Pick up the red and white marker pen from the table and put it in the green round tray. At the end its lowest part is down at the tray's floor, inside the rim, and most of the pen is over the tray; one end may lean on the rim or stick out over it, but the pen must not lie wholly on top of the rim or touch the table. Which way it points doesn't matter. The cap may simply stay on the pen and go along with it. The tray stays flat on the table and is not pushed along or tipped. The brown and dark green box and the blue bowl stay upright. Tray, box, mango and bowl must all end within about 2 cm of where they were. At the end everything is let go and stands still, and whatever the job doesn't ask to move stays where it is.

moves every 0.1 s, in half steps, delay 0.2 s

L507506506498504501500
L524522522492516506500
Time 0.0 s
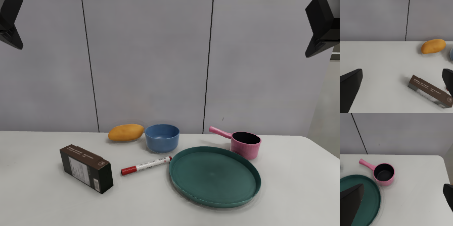C520 R573501340499565576600500501086 L423499337497564577600502502087

L551544543485530509500
L577566557479544512500
L600586564475556514500
L618604560472566515500
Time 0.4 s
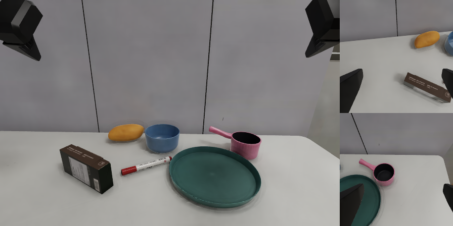C520 R573501340499565576600500501086 L428503341503568573599505491086

L631620549472570515500
L633630535474570514500
L631632516476568511500
L620624502479562507500
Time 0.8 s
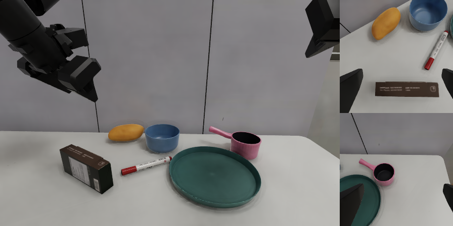C520 R573501340499565576600500501086 L454528353526583548582507443086

L600608491484554503500
L575584490487540501500
L542550491492524502500
L519516498498510501500
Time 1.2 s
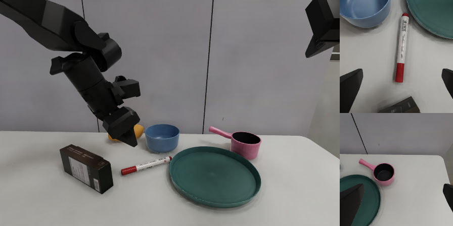C520 R573501340499565576600500501086 L476552352538590522552499415086

hold
L501496502
hold
hold
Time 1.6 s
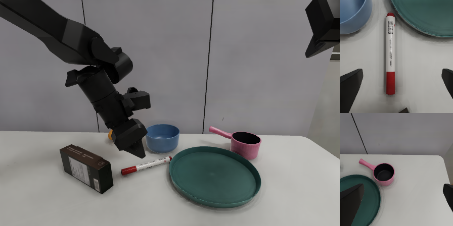C520 R573501340499565576600500501086 L480557351539590517546497411086

L504508509500500500481
L508514518500500500481
L509516515500500500493
L510516513500500500489
L512518516501500502479
L511516515500500500493
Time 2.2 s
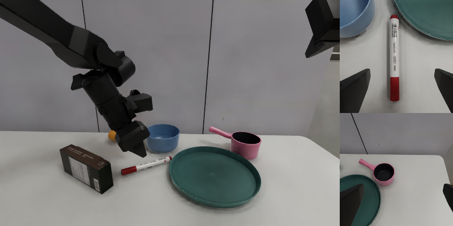C520 R573501340499565576600500501086 L481559354539590517546497411063

L510518513500500500496
L512522512500500500488
L510518511
L509518509
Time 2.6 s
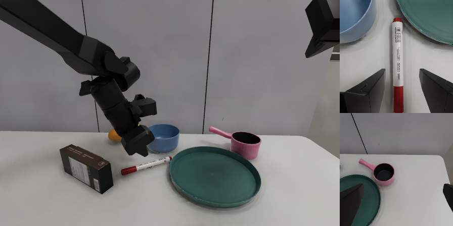C520 R573501340499565576600500501086 L483562356539590517545497411036

L509524509
L506522508
L508522503
L506524504
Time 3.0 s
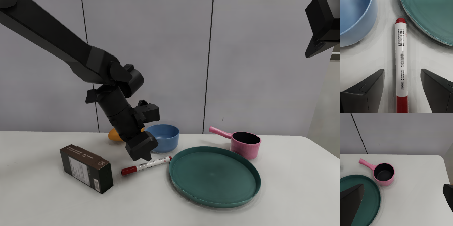C520 R573501340499565576600500501086 L484567358539591517545497411039

L505524502
L505520502
L504516500
L503510501
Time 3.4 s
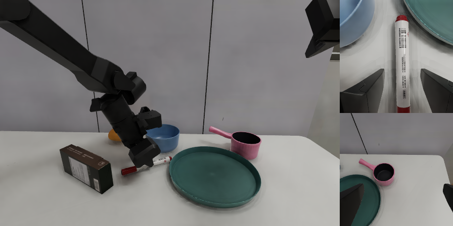C520 R573501340499565576600500501086 L486572359539591517545497411039

L501506502
L503502501500498500461
L502502499500498500461
L500500500502500499476
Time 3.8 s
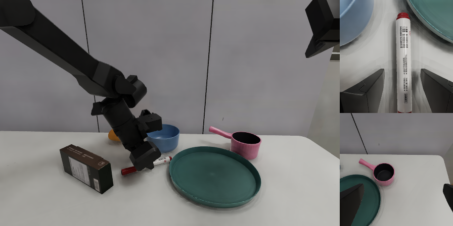C520 R573501340499565576600500501086 L486574359539591517546497411031

L500502500500500500488
L500500500500500500489
L500502500500500500489
L500488500
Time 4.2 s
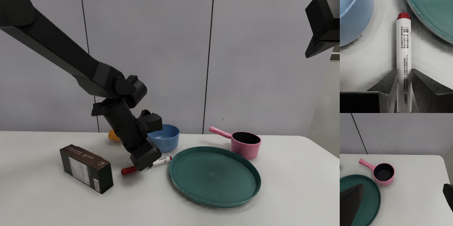C520 R573501340499565576600500501086 L486574359539590517546497411012

L500476500
L501470502
L501470502
L500470500
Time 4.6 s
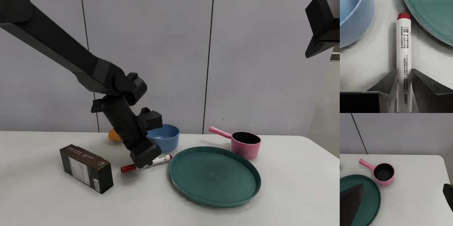C520 R573501340499565576600500501086 L486572359539591517546497411012

L500468500
L501470502
L501470502
L503470501
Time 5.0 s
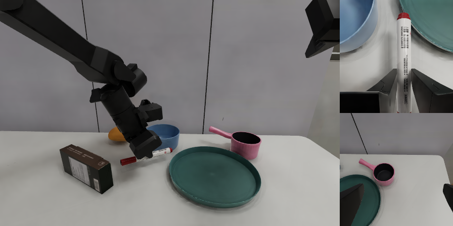C520 R573501340499565576600500501086 L486566359539591517546497411012

L501480502
L500494500
hold
hold
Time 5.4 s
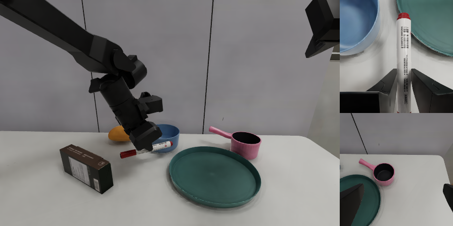C520 R573501340499565576600500501086 L486561359539590517546497411012

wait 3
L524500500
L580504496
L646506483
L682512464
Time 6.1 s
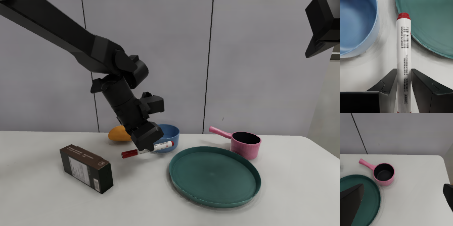C520 R573501340499565576600500501086 L490562359539590518546498411012

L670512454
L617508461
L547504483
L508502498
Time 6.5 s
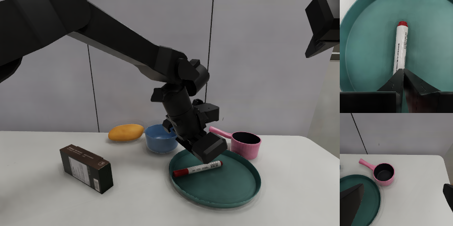C520 R573501340499565576600500501086 L522564352538591518545498411000

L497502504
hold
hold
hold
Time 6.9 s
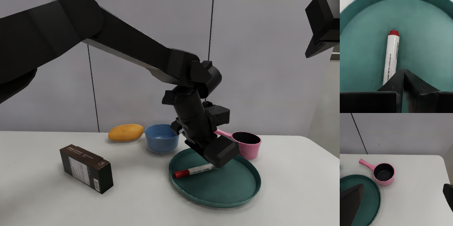C520 R573501340499565576600500501086 L525565351538591518546498411000

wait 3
L488502503500504500540
L477502508500510500540
L477502508500510500533
L480508505500510500512
L481516502500510500500
L484516503500508500500
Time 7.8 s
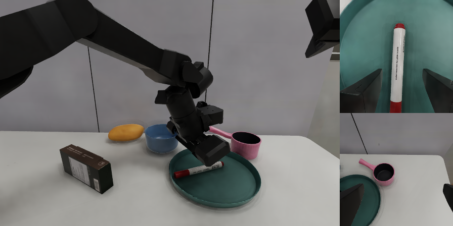C520 R573501340499565576600500501086 L521565352539591516541498409043

L491518504
L498520501
L499522498500502500500
L497516499
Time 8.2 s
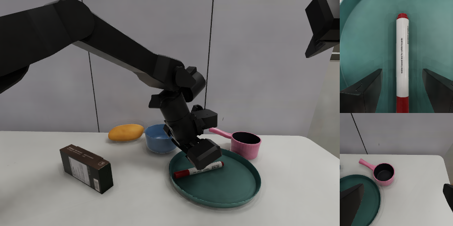C520 R573501340499565576600500501086 L518568353540591514537498407043

L497514499
L499516498
L500512500
L500506500
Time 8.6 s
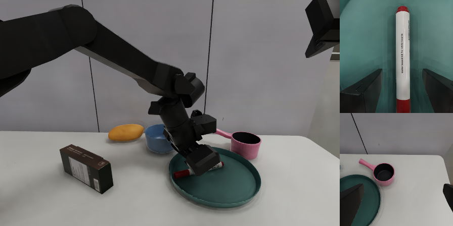C520 R573501340499565576600500501086 L518572353540591514537498407043

L500504500
L500502500500500500460
L500502500498500501460
L500500500500500500473
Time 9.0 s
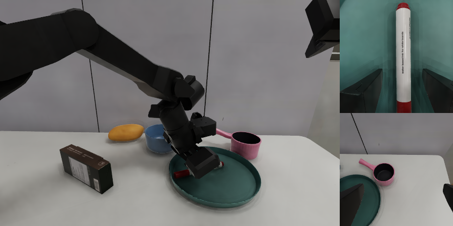C520 R573501340499565576600500501086 L518573353540591514537498407035

L499502498500500500488
L499502498500500500488
L500502500498500501488
L506492499
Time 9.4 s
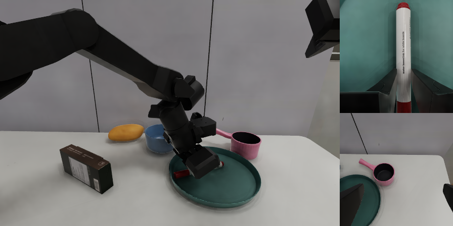C520 R573501340499565576600500501086 L518573353540591514537498407012

L512482497
L516474497
L518472496
L513482499
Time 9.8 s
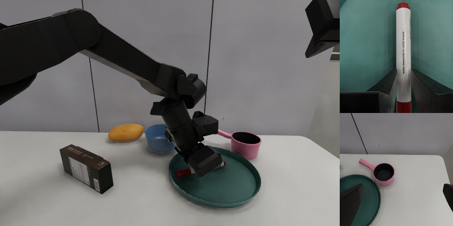C520 R573501340499565576600500501086 L519572352540591513536497407012

L506492499
hold
hold
hold
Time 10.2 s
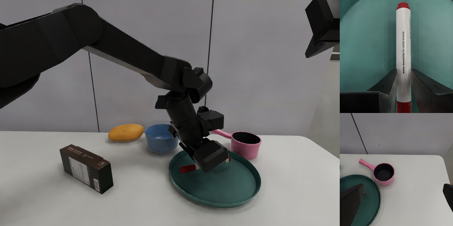C520 R573501340499565576600500501086 L522568352540591513536497407012

L507506501
L517516499
L518516496
L514516496502500499490
L510514498
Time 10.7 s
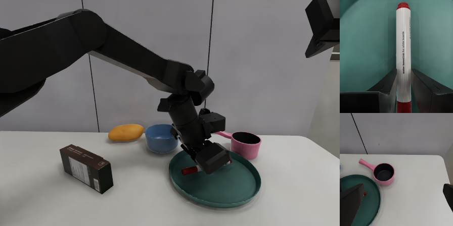C520 R573501340499565576600500501086 L523570352540591513536498407012

L504510498
L501508497
L498504501500500500528
L500500500500500500528
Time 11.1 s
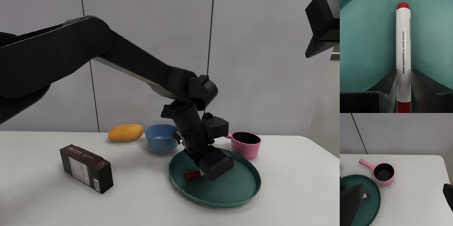C520 R573501340499565576600500501086 L525572351540591514536498407012

L500498500500500500524
hold
hold
hold
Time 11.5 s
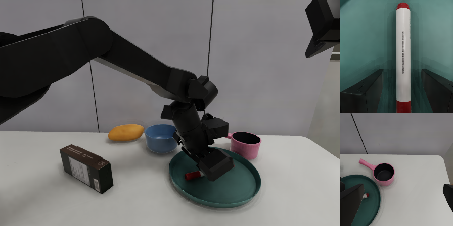C520 R573501340499565576600500501086 L525573351540591514536498407040

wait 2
L502486499
L500476500
L499474498
L497472499
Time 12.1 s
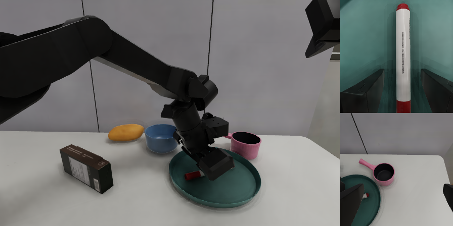C520 R573501340499565576600500501086 L525572351540591514536498407039

L497470499
L497470499
L496472497
L494472496
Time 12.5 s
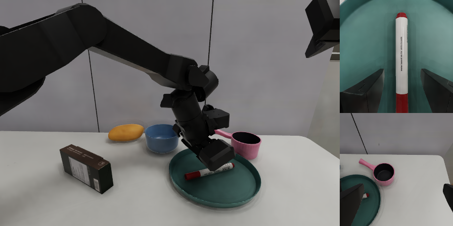C520 R573501340499565576600500501086 L525566351540591514537498407039

L492472497
L489472496
L489472496
L489474496
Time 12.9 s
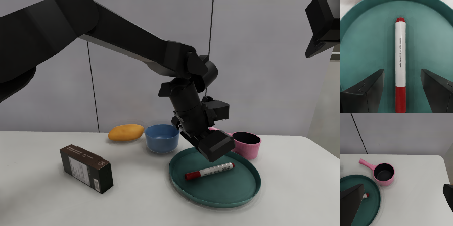C520 R573501340499565576600500501086 L523561351540591514537498407039

L489476494
L483478492
L485480492
L491488495
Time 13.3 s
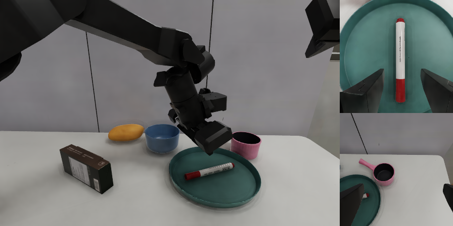C520 R573501340499565576600500501086 L521556350540591514537498407039

L497498499
hold
hold
hold
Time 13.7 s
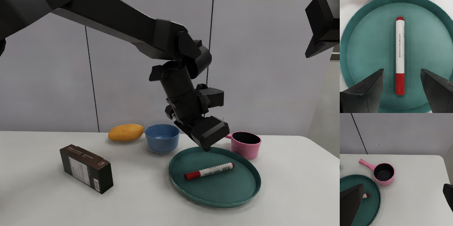C520 R573501340499565576600500501086 L520554350540591514537498407039

hold
hold
hold
hold
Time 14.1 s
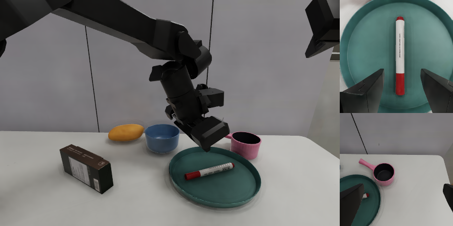C520 R573501340499565576600500501086 L520554350540591514537498407039

hold
hold
hold
hold
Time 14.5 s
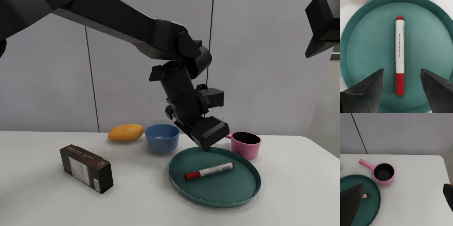C520 R573501340499565576600500501086 L520554350540591514537498407039

hold
hold
hold
hold
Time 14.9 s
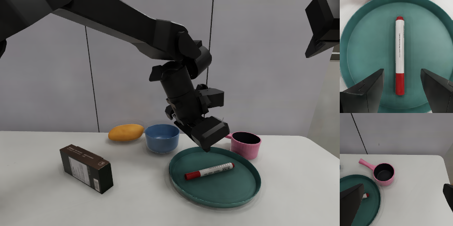C520 R573501340499565576600500501086 L520554350540591514537498407039

done
